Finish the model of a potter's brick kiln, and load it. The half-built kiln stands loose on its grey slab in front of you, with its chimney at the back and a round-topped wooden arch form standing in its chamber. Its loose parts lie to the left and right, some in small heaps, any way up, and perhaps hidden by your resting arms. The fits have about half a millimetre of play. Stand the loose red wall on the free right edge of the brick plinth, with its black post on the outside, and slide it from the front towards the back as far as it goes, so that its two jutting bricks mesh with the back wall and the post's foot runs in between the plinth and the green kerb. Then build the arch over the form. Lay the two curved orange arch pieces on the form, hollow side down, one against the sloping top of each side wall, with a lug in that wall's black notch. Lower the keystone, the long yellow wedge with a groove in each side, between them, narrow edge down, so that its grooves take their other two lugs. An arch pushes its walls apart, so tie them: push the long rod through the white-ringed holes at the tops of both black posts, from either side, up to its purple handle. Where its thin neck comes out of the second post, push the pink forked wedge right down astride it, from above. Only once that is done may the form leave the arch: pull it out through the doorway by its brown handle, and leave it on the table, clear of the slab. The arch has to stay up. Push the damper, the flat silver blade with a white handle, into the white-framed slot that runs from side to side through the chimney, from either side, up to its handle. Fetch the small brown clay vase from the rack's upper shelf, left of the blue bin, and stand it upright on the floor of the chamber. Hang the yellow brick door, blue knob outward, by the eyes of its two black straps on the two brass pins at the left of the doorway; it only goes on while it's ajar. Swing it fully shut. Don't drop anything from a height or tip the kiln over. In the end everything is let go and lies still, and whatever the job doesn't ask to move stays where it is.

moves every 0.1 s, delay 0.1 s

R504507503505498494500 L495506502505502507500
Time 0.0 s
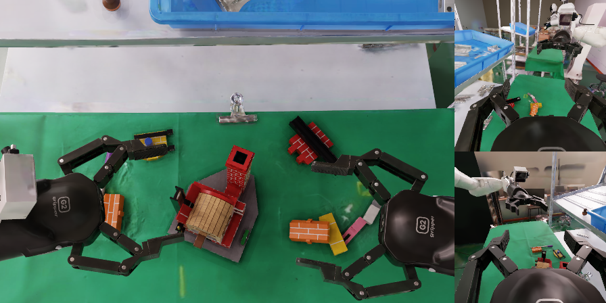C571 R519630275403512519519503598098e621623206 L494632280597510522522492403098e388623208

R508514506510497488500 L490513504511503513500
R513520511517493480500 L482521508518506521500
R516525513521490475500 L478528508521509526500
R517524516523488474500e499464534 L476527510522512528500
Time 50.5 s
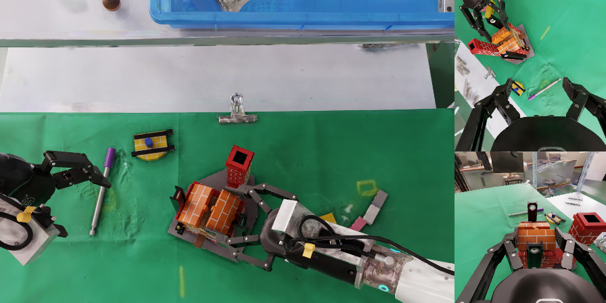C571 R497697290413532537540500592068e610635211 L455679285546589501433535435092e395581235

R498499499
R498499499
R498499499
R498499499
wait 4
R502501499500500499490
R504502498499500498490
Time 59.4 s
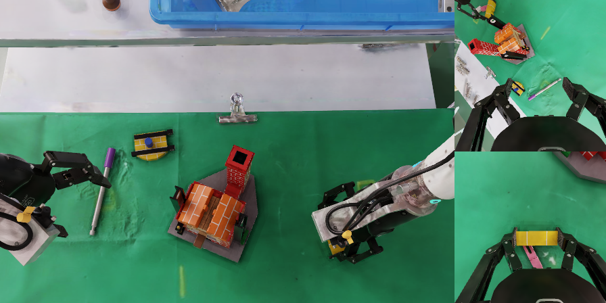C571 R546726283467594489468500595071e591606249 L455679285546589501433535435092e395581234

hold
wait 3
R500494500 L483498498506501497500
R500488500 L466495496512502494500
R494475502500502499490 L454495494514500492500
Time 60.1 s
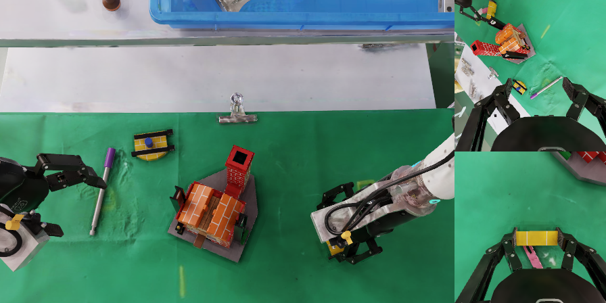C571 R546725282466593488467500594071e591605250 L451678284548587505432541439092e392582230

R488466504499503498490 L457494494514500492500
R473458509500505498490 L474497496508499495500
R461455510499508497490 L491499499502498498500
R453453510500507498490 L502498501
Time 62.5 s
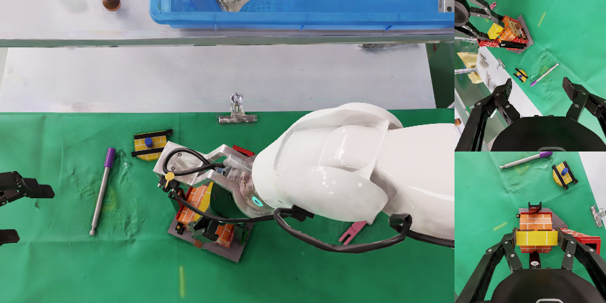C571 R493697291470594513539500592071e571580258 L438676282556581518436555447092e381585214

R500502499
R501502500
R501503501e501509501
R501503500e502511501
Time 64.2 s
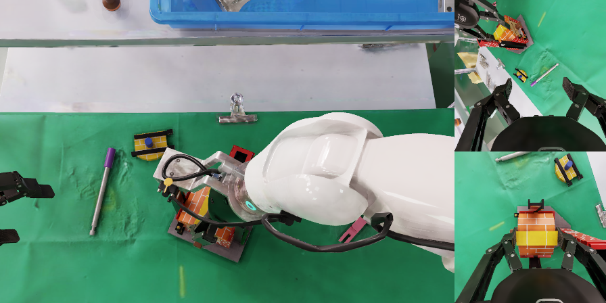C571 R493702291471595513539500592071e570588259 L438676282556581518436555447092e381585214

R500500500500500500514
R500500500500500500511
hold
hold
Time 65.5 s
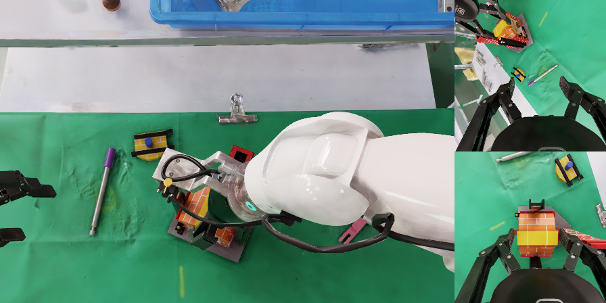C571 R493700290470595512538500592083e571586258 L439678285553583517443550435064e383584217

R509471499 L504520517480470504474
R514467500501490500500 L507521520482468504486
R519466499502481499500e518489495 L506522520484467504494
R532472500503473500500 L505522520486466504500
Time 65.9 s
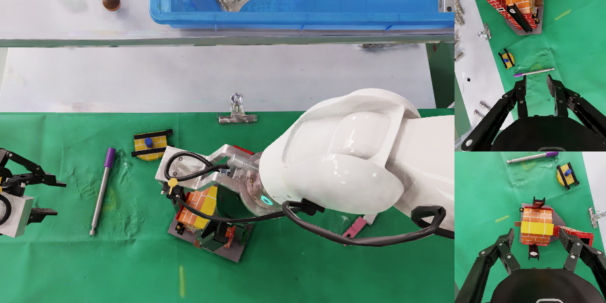C571 R496690289470595510527499596083e575581257 L441685291543589516477528407039e388582225

R540479499504465501500 L506521521488465503500
R556487499505466502500 L506522521490464503500
R563491496506466504500 L505522521491464503500
R570496496506470505500 L506522521493464502500
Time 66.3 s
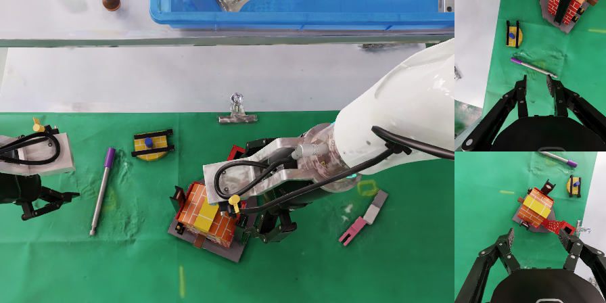C571 R514681288465594501472488595083e589582252 L443695301528594520537508408038e396579235

R571498496507473505500 L506522521494464502500e523502523
R570499495509476506500 L506522520496464501500e523503522
R567499495511479506500 L508522520498464500500
R554500496510485505500 L507523519501464499500
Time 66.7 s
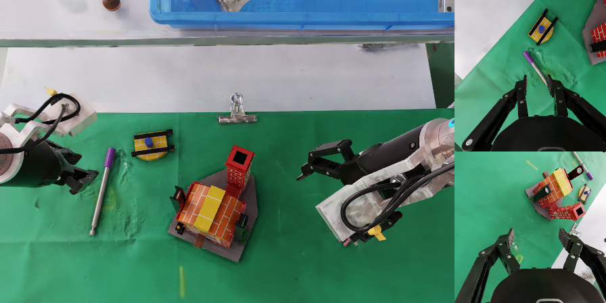C571 R537680287459591499440474576083e603586244 L445703309516595525578503438038e404579243

R543500497508489504500 L507523519503464498500
R522500497504495503500 L506520516504470497500
R508500498e505493495 L506517514505475497500
Re501492499 L504511506503489499500
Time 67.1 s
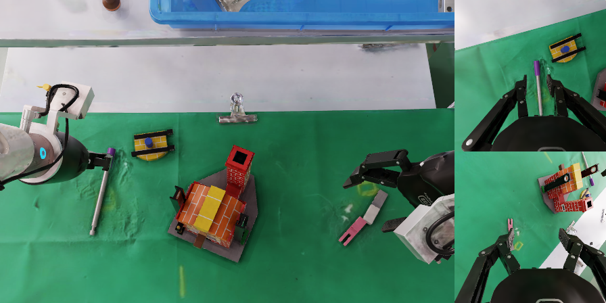C571 R551681285455589501432465564083e612588236 L447711318505594535599499488038e412579249

R500497502 L502505500e500507501
R500498502 Le496506499
hold
hold
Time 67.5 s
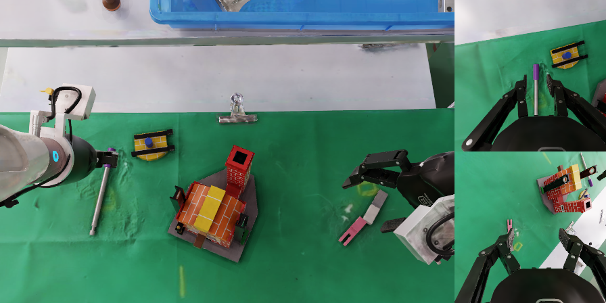C571 R551680286454589502432464564083e612587236 L448712318505593536599500487038e414580250

hold
hold
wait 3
L501508503
L502516506
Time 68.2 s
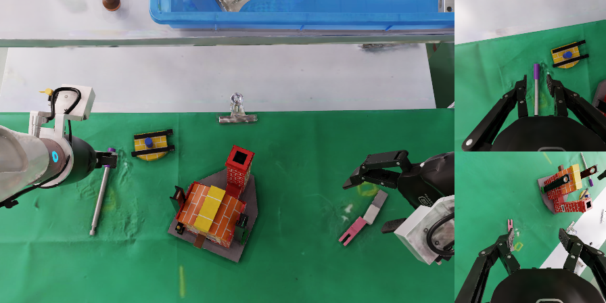C571 R551680286454589501432464564083e612586236 L447713318504593536599500487038e414581250

L503513505
L504509505500501499500
L503510506
L502508503
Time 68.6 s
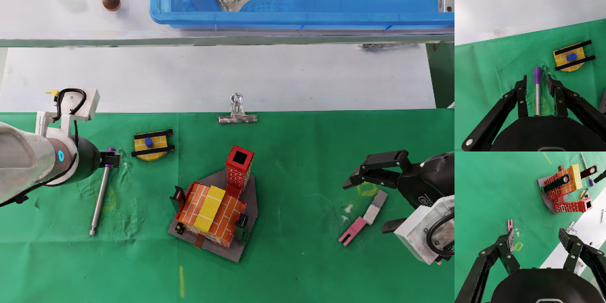C571 R551680286454589501432464564083e612586236 L447718320505593535599500486038e415585251

L503507502
L503506504
L503507503
L503506504
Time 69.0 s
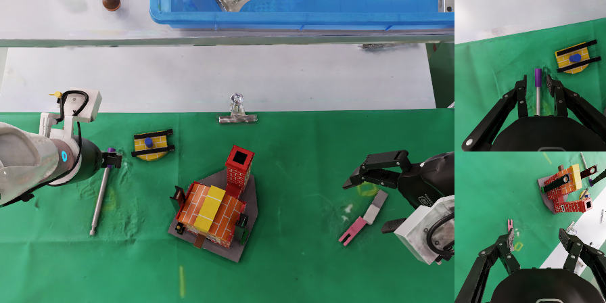C571 R551680286454589501432464564083e612586236 L447721321505593535599500486038e417588252

L503507504
L503507503
L503505502
L503502502
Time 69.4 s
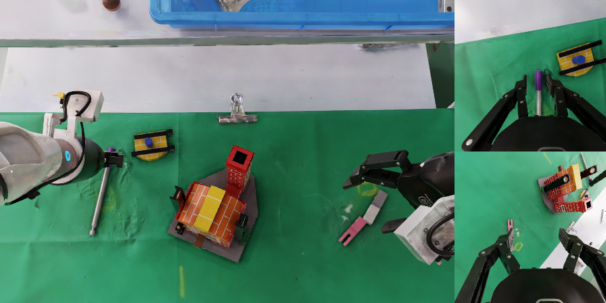C571 R551680286454589501432464564083e612586236 L448724322505593535599500486038e418590252

L502500502
L502500501
L502500501
L502500501
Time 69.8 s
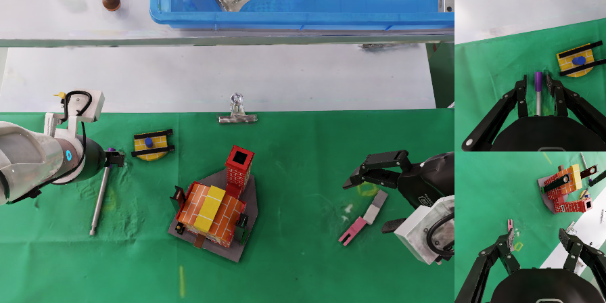C571 R551680286454589501432464564083e612586236 L448724322505593535599500486038e418590253

L502500501
L502500500
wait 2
L500500500500500500462
L500500500500500500462
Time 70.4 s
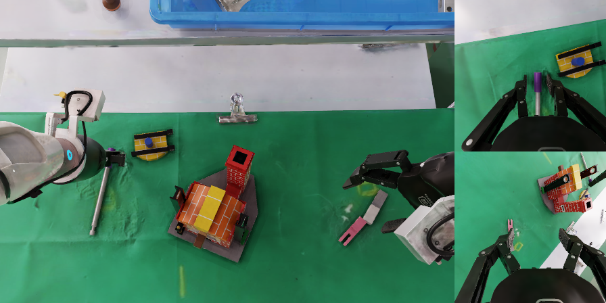C571 R551680286454589501432464564083e612586236 L448724322505593535599500486026e418591253

L500500500500500500474
L500500500500500500487
L500500500500500500487
L500500500500500500487
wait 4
R492504495499502506500 L500493500
R484507491499503513500 L500487500
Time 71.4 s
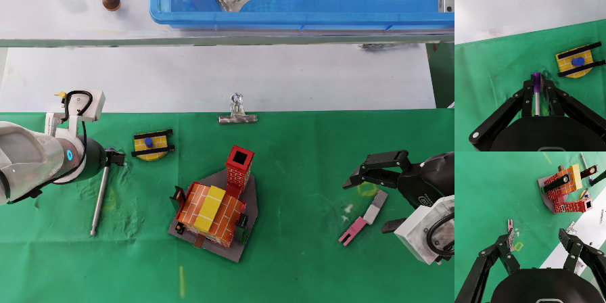C571 R550680286453588502433463564083e613588235 L448724322505593535599500486013e417590252

R477514484498507521500 L498477500500496492490
R473518481497510525500 L497472498500491483490
R473522477496511525500 L493474496502485475490
R473522476496512525500 L495479495503484470490
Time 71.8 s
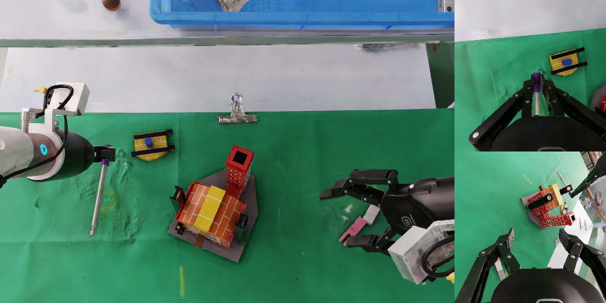C571 R537684281426567507455443569083e619602224 L449714321521590537598479494013e404591242

R473522476495513523500 L493484492505483469490
R473524475494514522500 L491484495506481469490
R471522476495514521500 L491484495508482471490
R471523475494515520500 L490484496509481472490
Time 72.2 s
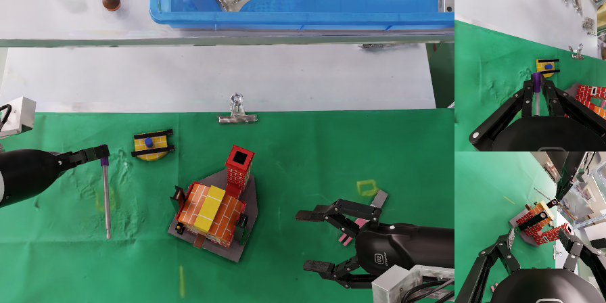C571 R525690274411540521487434574083e621620209 L449707318548571552580441507013e388605219

R470523475493515518500 L489485495510480473490
R469523475492515517500 L491485494510479473490
R467521475492516516500 L491486494511478474490
R467520476492517516500 L492486493512478475490
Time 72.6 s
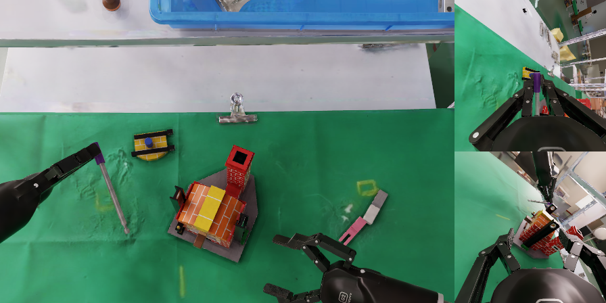C571 R514697268410521538519439577083e614636194 L446700317551542575553416511013e388625195

R466520474492517515500 L494487492511477476490
R466519475491517513500 L496486493512477478490
R471515480491514511500 L498484494512476479490
R477512484492512508500 L497485494511476480490
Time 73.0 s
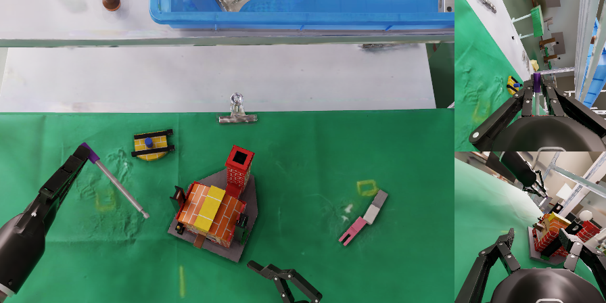C571 R501704259418510556545452575083e603649178 L444695314532514594523403507013e408647174

R489506493496507504500 L498487493510476482490
R495502495498502502500 L501489492509476484490
L506497493504485489490
L509503495501495495490
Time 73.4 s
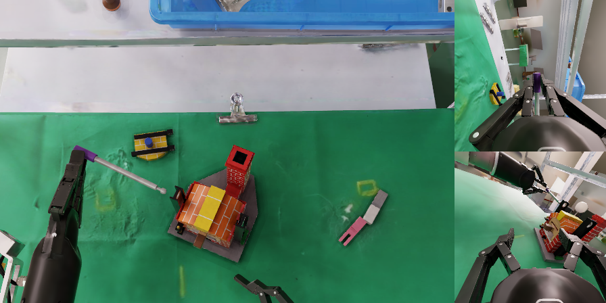C571 R498706257421510560551456574083e597652172 L446692311506500600501400500013e434659164

L502501498e499500502
Le496500502
L499497501
L499496501
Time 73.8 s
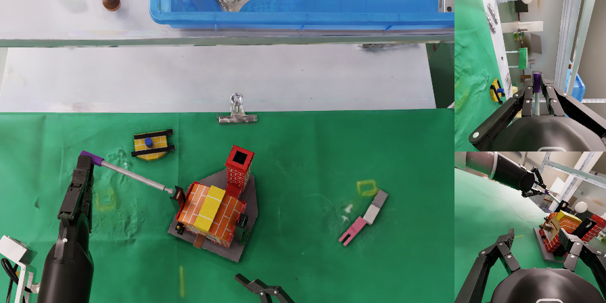C571 R499705258421509561551456574083e597652172 L446693310505501600501400500013e438660163

L499497501
L499497501
L499498501
hold
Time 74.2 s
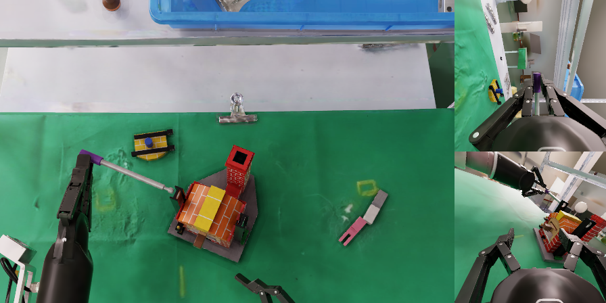C571 R499705258421509561551456574083e597652172 L446692310505500600501400500013e438660163

hold
L502500499
L504501497500501499490
L504501497
L502502497
L502502498
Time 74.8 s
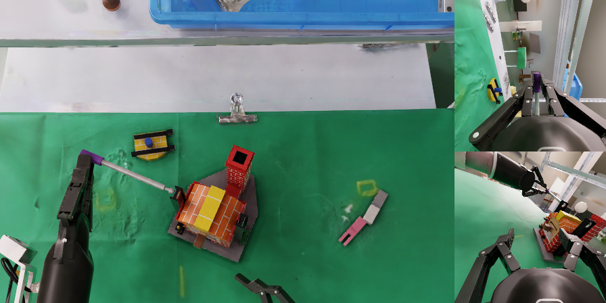C571 R499705258421509561551456574083e597652172 L447692310506499600500400499013e437660163

L502502498
L502502499
L502502499
L501501499
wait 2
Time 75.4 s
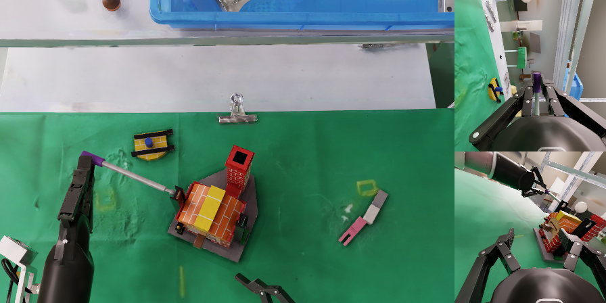C571 R499705258421509561551456574083e597652172 L447693310506500600500400500013e438660163

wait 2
L502500499
L505500498
L506500497
L507499497
L507499498e496499500
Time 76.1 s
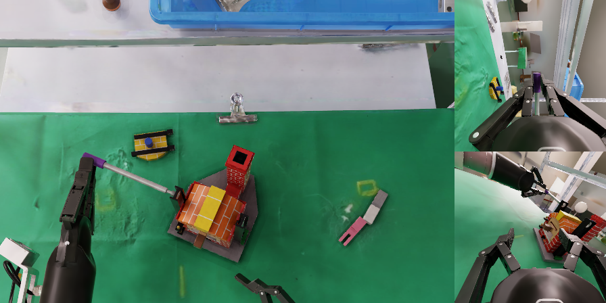C571 R499705258421509561551456574083e597652172 L447693309505500600500400500013e438660162

L506500499e495499501
L506501500
L506500500
L506500500
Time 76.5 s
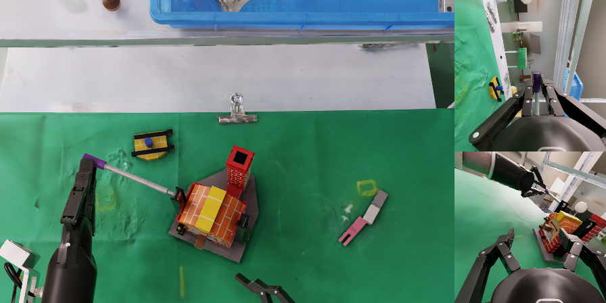C571 R499705258421509561551456574083e597652172 L448693309505500600500400500013e437660162

L506500500
L505500500
L504500500
L504501500
L503501500
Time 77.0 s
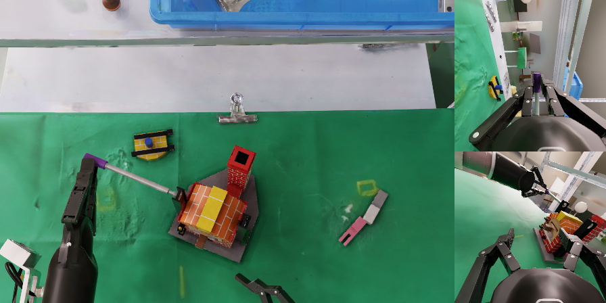C571 R499705258421509561551456574083e597652172 L448692309505499600500400499013e437660162

L503501500
L503501499
L503501499
L503501500
L503501500
L503501499
L503501499
L503501500
L503501500
L500501500
L498501501
L496500502
L489499503
L489500503
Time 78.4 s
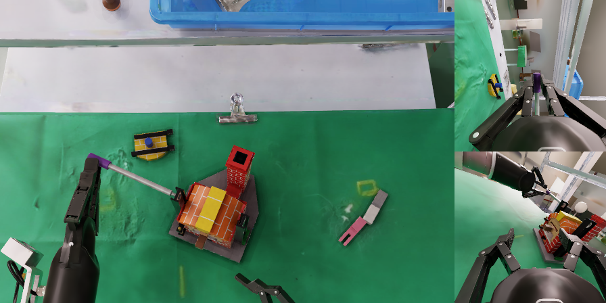C571 R499705258421509561551456574083e597652172 L449692309507500600500400500013e436660163

L491500502
L492500501
L492500501
L492500501
L492500501
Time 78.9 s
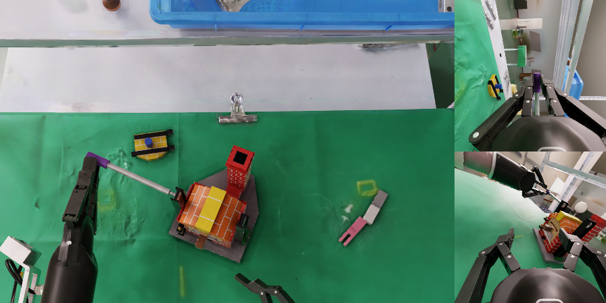C571 R499705258421509561551456574083e597652172 L449692309507500600500400500013e436660163

L494500501
L496500501
L498499501
hold
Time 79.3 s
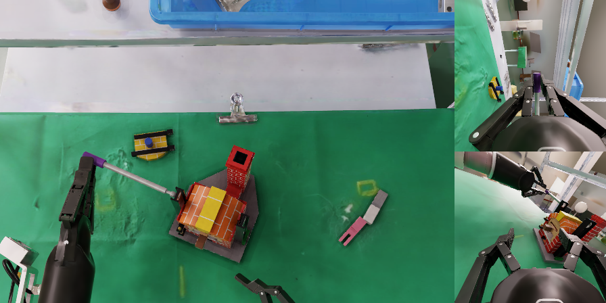C571 R499705258421509561551456574083e597652172 L447693309506500600500400500013e436660163

hold
hold
L500499498500498499490
L500500496
L502502496
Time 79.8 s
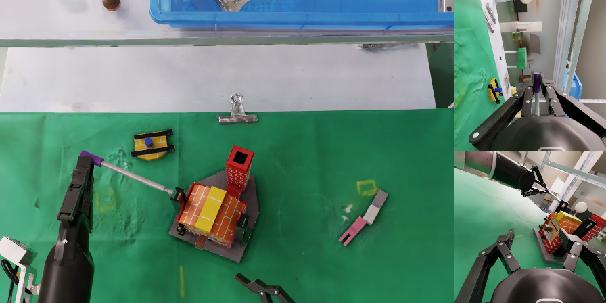C571 R499705258421509561551456574083e597652172 L447692309505499600500400499013e436660163

L501501498
hold
hold
L500502499
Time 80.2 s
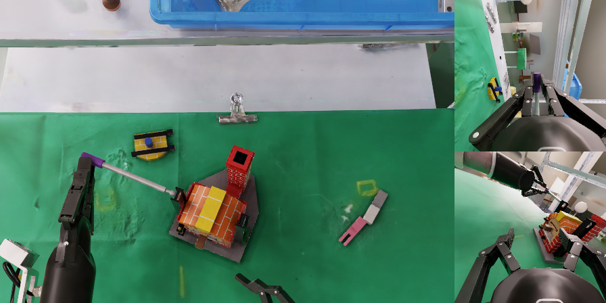C571 R499705258421509561551456574083e597652172 L447692309504499600500400499013e437660162

L500502499
hold
hold
hold
L500501499
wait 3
